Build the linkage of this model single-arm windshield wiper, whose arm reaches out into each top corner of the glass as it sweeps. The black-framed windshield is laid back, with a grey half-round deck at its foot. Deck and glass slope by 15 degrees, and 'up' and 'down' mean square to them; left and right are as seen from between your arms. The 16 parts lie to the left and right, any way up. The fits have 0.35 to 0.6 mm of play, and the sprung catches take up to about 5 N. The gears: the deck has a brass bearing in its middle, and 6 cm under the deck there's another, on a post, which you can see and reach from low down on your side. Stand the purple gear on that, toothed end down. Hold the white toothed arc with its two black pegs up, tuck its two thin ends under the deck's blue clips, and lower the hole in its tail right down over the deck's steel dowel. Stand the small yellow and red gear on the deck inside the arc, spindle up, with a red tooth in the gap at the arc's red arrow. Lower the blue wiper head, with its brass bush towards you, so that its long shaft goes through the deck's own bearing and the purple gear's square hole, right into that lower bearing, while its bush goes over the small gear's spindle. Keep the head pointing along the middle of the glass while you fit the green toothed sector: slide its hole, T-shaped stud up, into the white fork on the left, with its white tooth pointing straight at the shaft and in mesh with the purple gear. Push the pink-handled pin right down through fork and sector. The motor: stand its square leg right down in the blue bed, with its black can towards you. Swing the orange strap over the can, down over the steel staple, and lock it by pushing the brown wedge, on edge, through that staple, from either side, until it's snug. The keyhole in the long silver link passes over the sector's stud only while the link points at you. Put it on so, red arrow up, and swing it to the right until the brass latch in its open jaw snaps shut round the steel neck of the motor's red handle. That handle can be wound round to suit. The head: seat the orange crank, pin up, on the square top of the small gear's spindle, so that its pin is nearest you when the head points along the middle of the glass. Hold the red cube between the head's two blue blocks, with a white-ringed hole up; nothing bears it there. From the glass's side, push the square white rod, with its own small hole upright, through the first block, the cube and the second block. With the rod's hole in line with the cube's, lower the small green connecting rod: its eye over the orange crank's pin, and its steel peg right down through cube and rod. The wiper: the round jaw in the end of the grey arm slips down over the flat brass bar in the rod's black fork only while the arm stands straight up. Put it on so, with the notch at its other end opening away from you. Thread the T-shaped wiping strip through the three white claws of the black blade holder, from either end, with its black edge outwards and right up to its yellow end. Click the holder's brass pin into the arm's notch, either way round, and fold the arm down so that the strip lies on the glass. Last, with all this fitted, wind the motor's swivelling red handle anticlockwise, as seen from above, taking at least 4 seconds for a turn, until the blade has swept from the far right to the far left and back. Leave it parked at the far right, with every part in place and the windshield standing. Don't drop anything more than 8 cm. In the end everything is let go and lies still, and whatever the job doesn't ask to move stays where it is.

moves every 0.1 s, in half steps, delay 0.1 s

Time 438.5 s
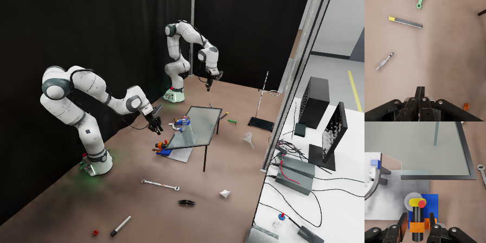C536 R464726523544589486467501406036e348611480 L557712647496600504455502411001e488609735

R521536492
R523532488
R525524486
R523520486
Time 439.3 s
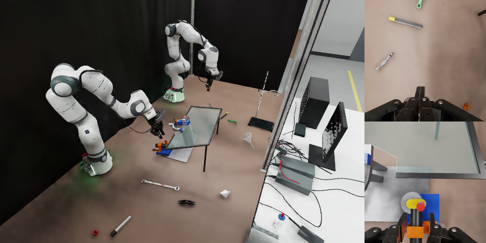C536 R467734522541590486467500405036e357609485 L557712647496600504455502411001e488609735

R513506491
R511502491
R511500491
R511498491
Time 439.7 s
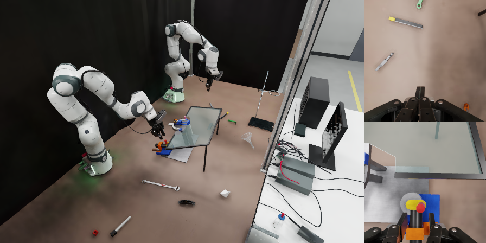C536 R468735522541590486467500405036e358609485 L557712647496600504455502411001e488609735

R511498491
R509500493
R504500496
hold
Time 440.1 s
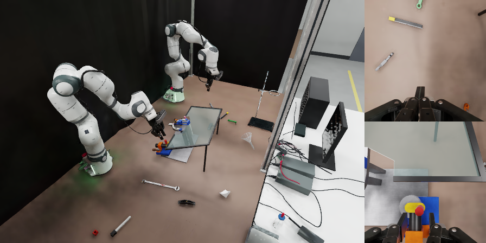C536 R469735521543589485466500406036e359609486 L557712647496600504455502411001e488609735

hold
hold
hold
R506514499
R512526497
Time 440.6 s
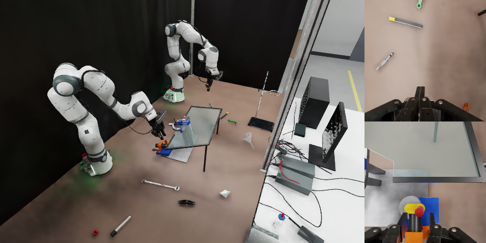C536 R469735521543589485466500406036e359609486 L557712647496600504455502411001e488609735

R512528495
R514532495
R514528497
R512524499
